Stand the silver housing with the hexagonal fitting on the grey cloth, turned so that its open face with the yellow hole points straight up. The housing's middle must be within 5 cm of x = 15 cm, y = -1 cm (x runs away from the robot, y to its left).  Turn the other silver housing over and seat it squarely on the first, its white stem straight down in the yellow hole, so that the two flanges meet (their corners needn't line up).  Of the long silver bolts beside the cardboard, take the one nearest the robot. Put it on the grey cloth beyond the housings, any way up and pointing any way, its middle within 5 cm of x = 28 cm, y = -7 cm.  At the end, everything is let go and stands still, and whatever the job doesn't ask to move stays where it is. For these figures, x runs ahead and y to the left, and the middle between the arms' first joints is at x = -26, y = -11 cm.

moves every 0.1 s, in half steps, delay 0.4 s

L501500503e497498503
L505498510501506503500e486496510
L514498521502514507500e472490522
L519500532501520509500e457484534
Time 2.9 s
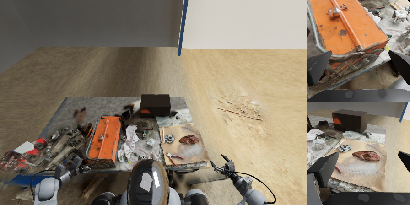C545 R605740353463526589592498539099e573762231 L382747349533560573592497460099e384717210

L527500540503526509500e446480548
L535502547504532512500e441476558
L544504552503536516500e434470573
L553506556503542518500e431466587
L562510554504548518500e433462600
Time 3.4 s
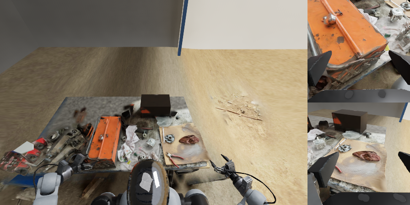C545 R605740353463526589592498539098e573762231 L386746355538560570586503450099e378714216

L568516554504550518500e438458612
L578522551502554520500e444456625
L586528545501558522500e454456639
L590532540503562522500e467454645
L592538533503564522500e481454652
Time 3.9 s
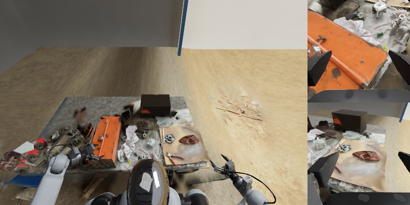C545 R605740353463526589592498539098e573762231 L400747369553564555559518422099e361706238

L592544526501564523500e497458655
L591548518501566523500e514458656
L585546509503566524500e529458653
L583548504501566523500e543464649
L578552499501566523500e557468645
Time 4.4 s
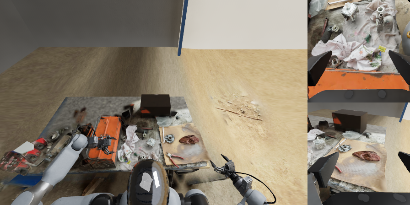C545 R605740353463526589592498539098e573762231 L425755379562575523502528404099e353694275

L571554496501564523500e569472635
L561552493499562523500e577476623
L557546494501560522500e584482610
L550544496501554522500e586486596
L544540494500550519500e586488583
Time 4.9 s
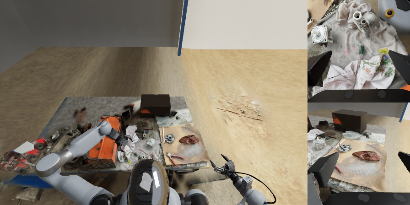C545 R605740353463526589592498539098e573762231 L448767380548587489440523423099e363684314

L537536496501546517500e582492569
L530530497501540515500e574494556
L528524499502534513500e567496545
L522520499501528511500e554498535
L515514499499520508500e541500524
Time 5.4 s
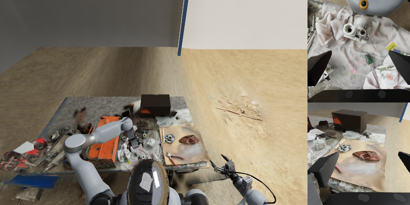C545 R605740353463526589592498539098e573762231 L462778377520594472407509465099e384680340

L506510502500510506500e523500514
L499504502e507500504
L496502501
hold
hold
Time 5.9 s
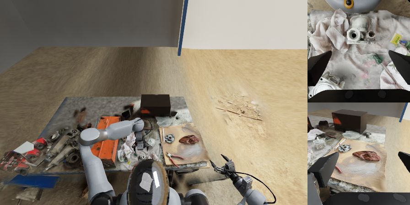C545 R605740353463526589592498539098e573762231 L468783377503595469400500490099e398679350

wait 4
L499510496
L500520494
L502526488498500499500
L502526488e511494504
L502528488496500499500e511490504
L499524489
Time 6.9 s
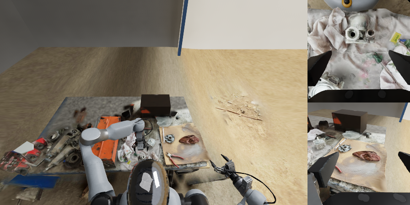C545 R605740353463526589592498539098e573762231 L468785377502595470400499491099e399679350

L503520492
L503522491498498499495
L504524489498498499495
L502528488
L502528488
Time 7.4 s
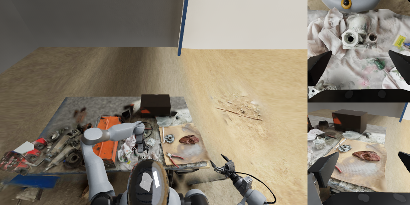C545 R605740353463526589592498539098e573762231 L468791374502595468400499491099e400680351

L502524488
L502524488
L503524491
L503520491498500499500
L504512493
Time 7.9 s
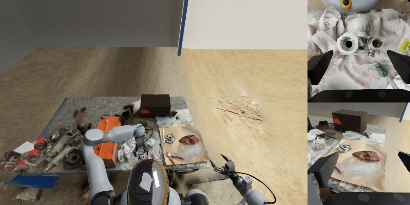C545 R605740353463526589592498539098e573762231 L468798372502594467400499491094e400684352

L503508497
L503504499500500500460
L503502499498500499460
L504500499500500500460
L503500499500500500460
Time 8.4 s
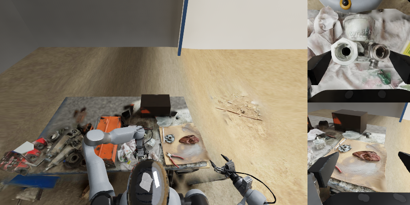C545 R605740353463526589592498539098e573762231 L468802370503594467400499491094e400687352

L503500499500500500460
L503500499500500500460
L503488499
L503478499
L504468501
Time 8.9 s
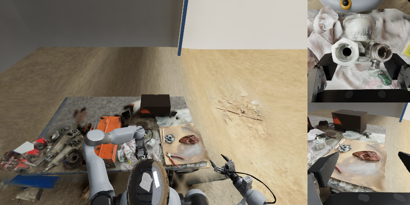C545 R605740353463526589592498539098e573762231 L468803370503594466400499491071e400687352

L507462504
L508462503
L509462503
L508468503
L508468503
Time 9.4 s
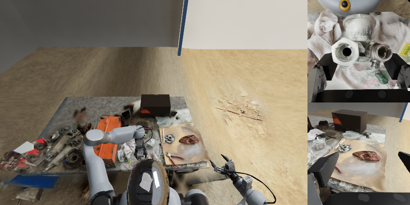C545 R605740353463526589592498539098e573762231 L467800370502594466400498491071e400685352

L508466503
L509474503
L509486503
L508492501
L508492503
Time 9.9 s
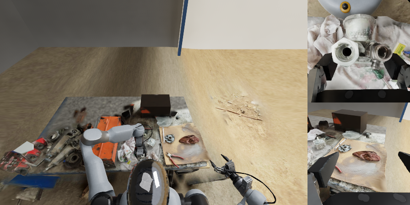C545 R605740353463526589592498539098e573762231 L467793369502594466400498491071e399681351

L508492503
L506494502
L506494502
L506494502
L505494504
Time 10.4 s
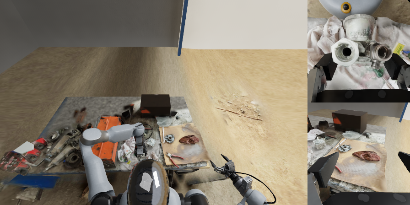C545 R605740353463526589592498539098e573762231 L467791370502594466400499491071e399680350

L505494504
L504496501
L504496501
L504496501
L504496501
L504496501
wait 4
L499500502505502497490
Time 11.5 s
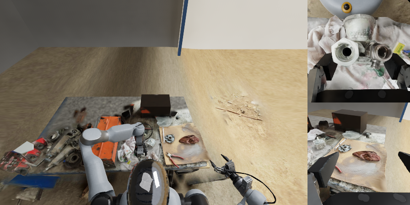C545 R605740353463526589592498539098e573762231 L468791370503594466400499490071e398679350

L497500501509504497490
L495498503520506496490
L497496503528510492490
L496494499530512491490
L497496497532512492490
L497496495532514492490
L500494494530514491490
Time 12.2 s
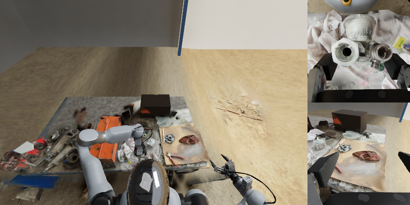C545 R605740353463526589592498539098e573762231 L467791372504597478400502494071e394679347

L499494496531514489490
L499496497533512490490
L496500494532512492490
L499504491530514491490
L499508491530512491490
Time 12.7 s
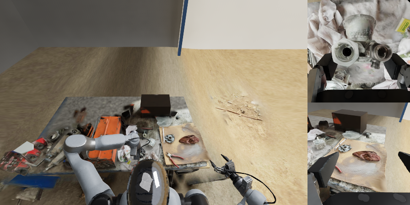C545 R605740353463526589592498539098e573762231 L466789374510599507401510507071e381679337

L498510493532512492490
L499512491530512491490
L499512491530512491490
L498510493532512492490
L498510493530512491490
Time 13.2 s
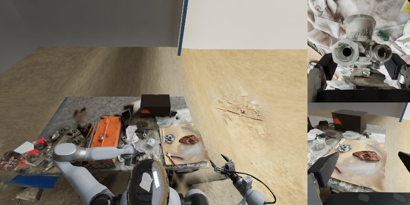C545 R605740353463526589592498539098e573762231 L464789377520591537403513521071e370683326

L500512494530512491490
L497512497532512492490
L497512495530512491490
L494512498530510491490
L494512500532510492490
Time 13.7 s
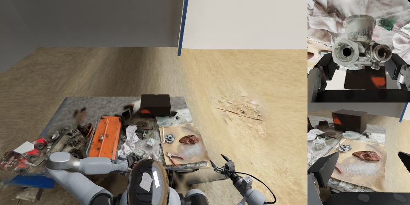C545 R605740353463526589592498539098e573762231 L464790378532574560407511536071e363691317

L492512499532510492490
L492516497523508495490e511514523
L494518498513504498490e516506528
L500510500513506498490
L502504501509504497490
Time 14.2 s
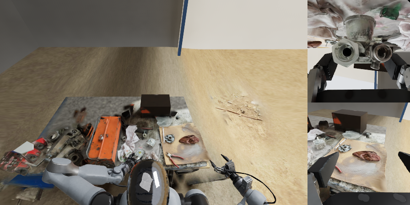C545 R605740353463526589592498539098e573762231 L464791378544549575413505548071e361697312

L499510497
L503506499
L504506499
L504504499e510502516
L504502499505502497490e510502516
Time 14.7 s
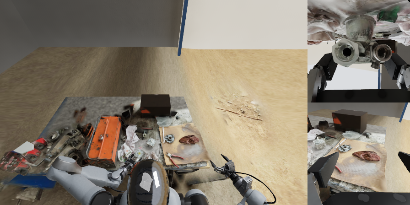C545 R605740353463526589592498539098e573762231 L462795379548540578414501552071e363701316

L504504499
L501508498
L503506497
L505504497
L505504497
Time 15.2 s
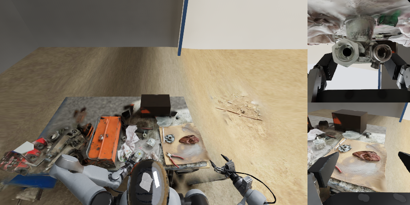C545 R605740353463526589592498539098e573762231 L462797379548539579414501552071e364702319

L504500499
L504496499
L505496497
L505496497
L505496497
